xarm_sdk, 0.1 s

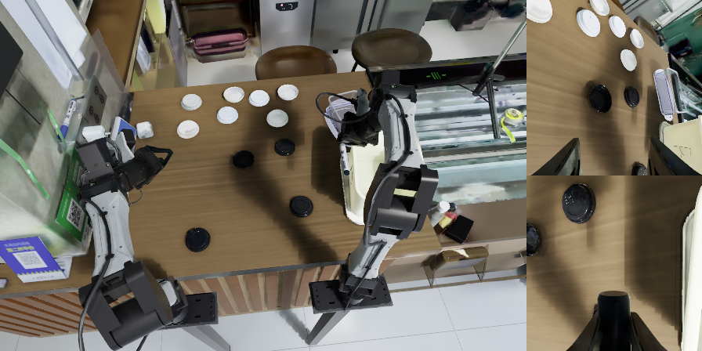R 369 -261 201, 34 34 -87, -15 -90 -41, 18. L 333 227 240, 73 -49 -47, 2 -68 74, 42. Camera -189 -4 902, 55 -3 -83, -9 -100 -3
right.set_servo_cartesian([369.5, -260.6, 200.9, -154.8, -14.9, -16.2])
right.set_gripper_position(156)
left.set_servo_cartesian([332.5, 227.5, 240.0, 122.5, -29.2, 38.8])
left.set_gripper_position(366)

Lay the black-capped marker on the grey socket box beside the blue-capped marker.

right.set_servo_cartesian([372.0, -175.3, 221.8, -137.1, -11.4, -17.2])
right.set_gripper_position(38)
left.set_servo_cartesian([312.5, 182.8, 246.5, 104.9, -17.5, 44.9])
left.set_gripper_position(392)
